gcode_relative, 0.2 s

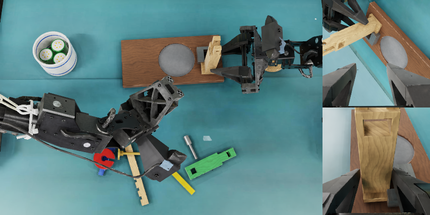R 174 -124 55, 3 96 -28, 100 -3 1, 32. L 57 -12 156, 51 -53 -67, -33 60 -73, 33. Camera -157 4 837, 27 0 -96, 0 -100 0

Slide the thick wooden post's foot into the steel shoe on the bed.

T1 G91 G1 X1.1 Y0.3 Z-0.3 A-0.1 B0.1 C0.1 S42.9
T2 G91 G1 X20.3 Y45.8 Z-4.9 A1.6 B9.0 C13.7 S25.6
